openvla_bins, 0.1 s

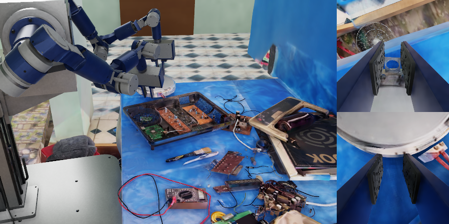R -87 -79 1510, 10 53 84, 98 11 -19, 24. L -37 -195 1710, 8 81 58, 98 4 -21, 18. Camera 704, 1 -88 -48

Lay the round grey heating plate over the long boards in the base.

129 120 123 128 128 128 71 129 120 123 128 129 128 0
